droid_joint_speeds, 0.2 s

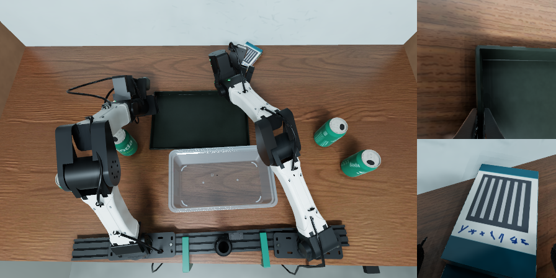R joints 26 160 133 -13 41 28, 653 -69 39, 80 -35 -48, -40 -91 0, 100. L joints 4 121 72 -9 16 -2, 488 255 21, 54 -22 -81, -2 -97 26, 6. Camera 49 34 808, 35 1 -94, 0 -100 -2

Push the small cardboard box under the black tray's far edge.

[-0.03, 0.17, 0.16, 0.02, -0.02, -0.02, 0.00, 0.00, 0.00, 0.00, 0.00, 0.00, 0.00, 1.00]
